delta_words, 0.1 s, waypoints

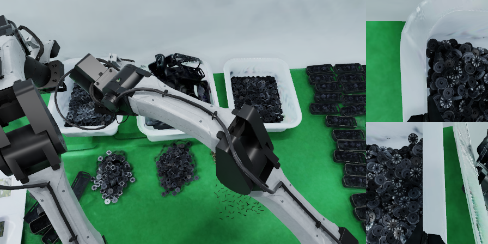R -165 658 474, -18 81 56, 98 20 3, 2. L -322 662 523, 22 91 34, 97 -24 3, 2. Camera 751, 0 85 53, 100 0 0

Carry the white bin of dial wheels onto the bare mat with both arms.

R right 16 up 64 near 25 tipaway 2 tipleft 1 close 2 L left 11 up 67 near 33 tipaway 4 ccw 1 tipleft 3 close 2
